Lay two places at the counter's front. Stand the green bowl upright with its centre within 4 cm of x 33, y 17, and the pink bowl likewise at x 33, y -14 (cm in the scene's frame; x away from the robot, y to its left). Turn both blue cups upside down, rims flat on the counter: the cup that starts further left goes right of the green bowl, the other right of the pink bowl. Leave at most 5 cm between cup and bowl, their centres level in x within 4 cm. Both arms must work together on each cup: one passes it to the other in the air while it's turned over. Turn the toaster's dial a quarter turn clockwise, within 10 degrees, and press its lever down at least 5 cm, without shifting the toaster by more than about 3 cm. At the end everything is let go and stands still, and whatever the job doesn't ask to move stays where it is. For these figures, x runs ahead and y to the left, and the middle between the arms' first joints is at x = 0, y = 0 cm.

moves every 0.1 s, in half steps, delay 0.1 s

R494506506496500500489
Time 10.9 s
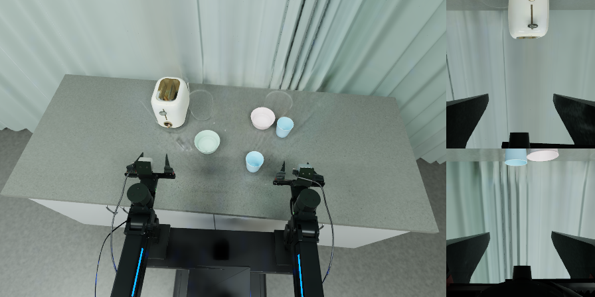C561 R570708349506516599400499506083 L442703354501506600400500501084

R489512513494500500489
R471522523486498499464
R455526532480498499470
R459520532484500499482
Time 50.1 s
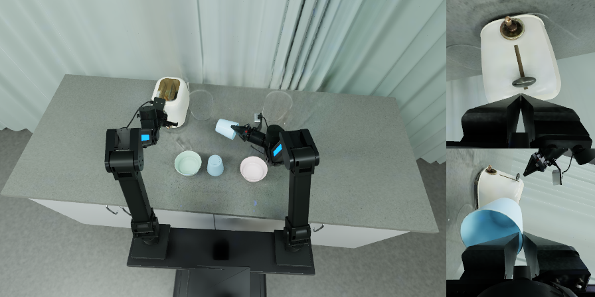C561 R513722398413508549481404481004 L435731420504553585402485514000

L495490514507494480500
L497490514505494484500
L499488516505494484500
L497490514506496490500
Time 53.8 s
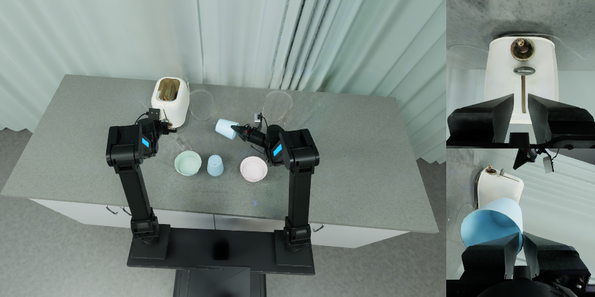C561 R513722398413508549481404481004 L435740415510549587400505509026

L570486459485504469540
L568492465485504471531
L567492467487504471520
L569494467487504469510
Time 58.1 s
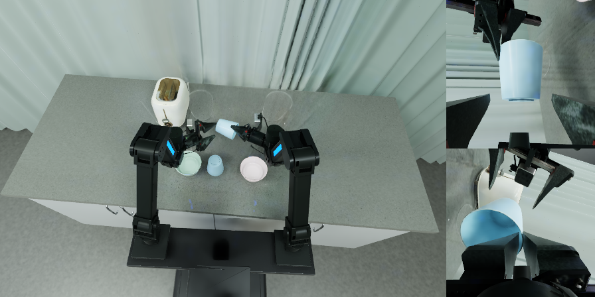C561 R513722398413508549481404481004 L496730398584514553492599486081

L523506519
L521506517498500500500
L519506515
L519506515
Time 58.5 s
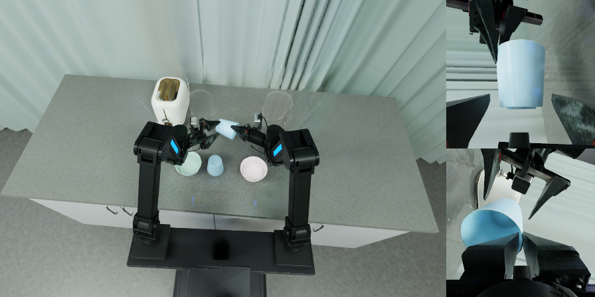C561 R513722398413508549481404481004 L501731401584514553492599487081

L513504511
L510504510
L510504510
L513506511
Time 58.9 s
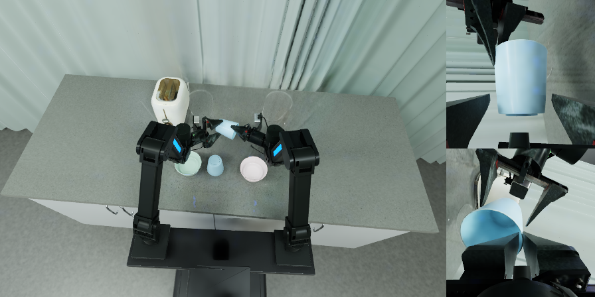C561 R513722398413508549481404481004 L503731403584514552492599487081

L508504508
L504504506
L506502506
L504502506496500498469
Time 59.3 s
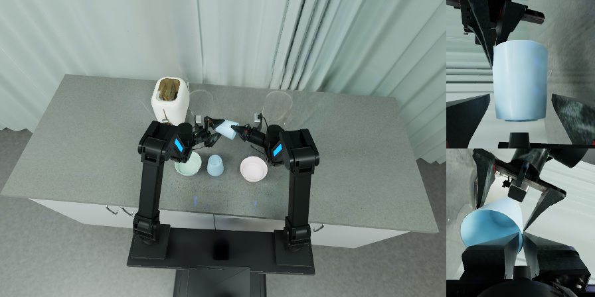C561 R513722398413508549481404481004 L505732404584514553492599487081

L502504504496500498469
L500504504496498498479
L500502502498498498486
L500500502498498500486
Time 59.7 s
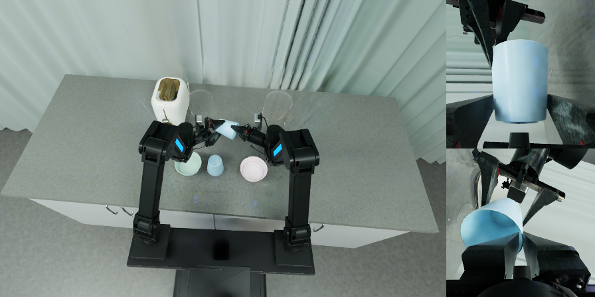C561 R513722398413508549480404481004 L506732404584514552492599486064

L500500502498500500486
hold
R500498500500500500527
R500498498500500500527
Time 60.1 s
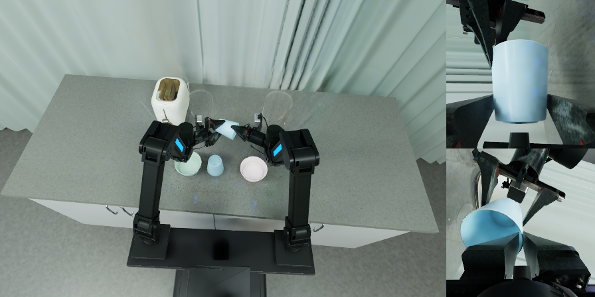C561 R513722399414508550480404481010 L506732404584515552492599485064

R500500498500500500520
L500496502
R516504491 L500496502
R529502483
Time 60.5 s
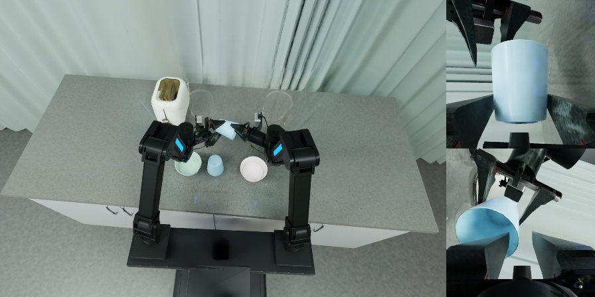C561 R514722398414507550480404481030 L506733405584515552492598484064

R551496472500500500512 L512484499
R565492467502500498512 L526472499
R545494476502498498507 L526474499
R547496480504500496526 L526478499
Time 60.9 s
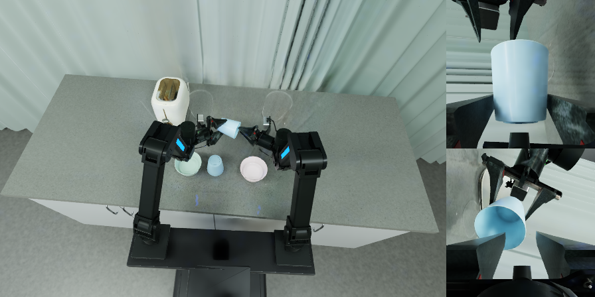C561 R523721394414508551480404481041 L508730404584515552492599486064

R557496477502500492525 L526478501
R573494477504504490515 L534470498500498502490
R551498484502502494500 L524476499
R547500482502500494518 L522480499500498508490
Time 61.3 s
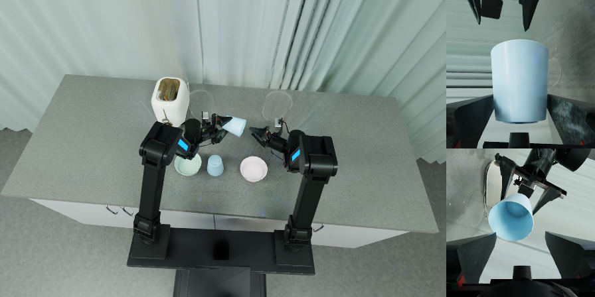C561 R534719391416510553476405480066 L514725404584515552491599486064

R559498479502502492517 L524478501503496514490
R575494479504504490510 L534470498507498518490
R553498484502502492500 L524480499505498514490
R549498484502500492500 L522486499505496518490
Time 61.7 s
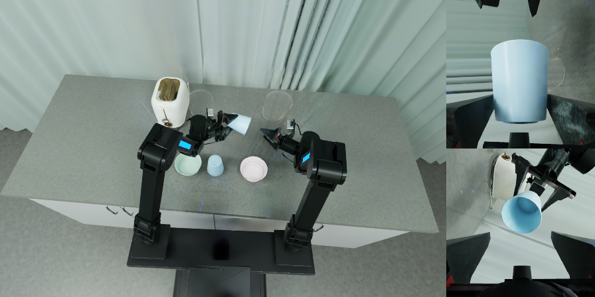C561 R546718388418513556471407479082 L519720404582520554485598488064

R559496481502502492500 L524484499507496524490
R573494481504504490500 L534474496509496528490
R551498484504502492500 L524480497507498522490
R549496484504500492500 L522484497505496522490
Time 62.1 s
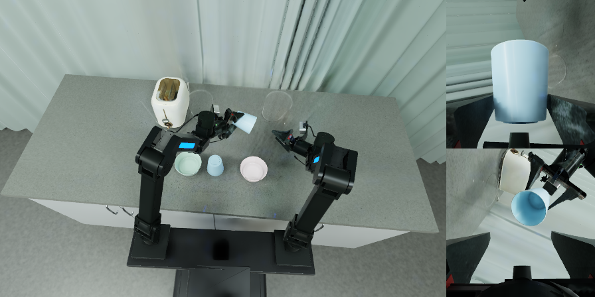C561 R558717385421517559465409478082 L524716403578528556472596491064

R559494483504500492500 L524484499505496526490
R573492481504504490500 L534474496509496530490
R545496482 L524482495507498522490
R543496482502500494500 L524484495507496524490
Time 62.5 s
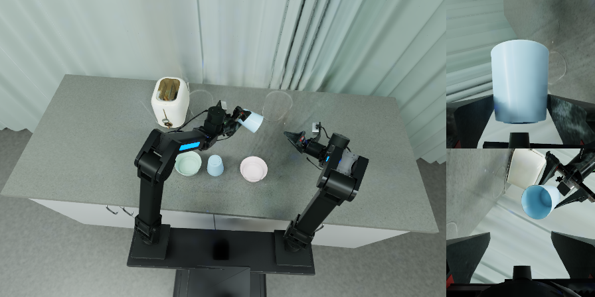C561 R570716383424520562459412478082 L529712402572536559459591495064

R555492483506502492500 L534480494507496532490
R553494484506504492500 L534474492509496528490
R547498482504504492500 L539474486509498532490
R551494484506504490500 L541478488510494540490
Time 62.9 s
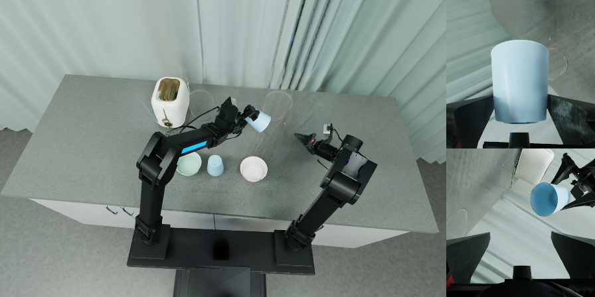C561 R580715381427523565452415477082 L536708401565544562445584498064

R553492486505506486500 L551476482512496543490
R547496486505508486500 L555486473510496546490
R539498488505508486500 L553498468510498548490
R538498490505508486500 L547504468510496548490
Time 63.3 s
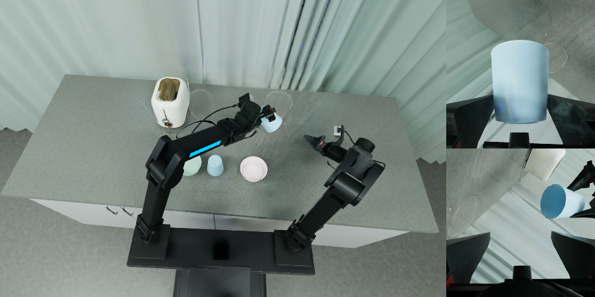C561 R589714379433527569444421476082 L547701397553553567427568504064

R532494493505508484500 L544512462512498547490
R526494495505508484500 L542520458512498547490
R524496495507510484500 L538530454512498545490
R526498495507510484500 L534536454512498545490
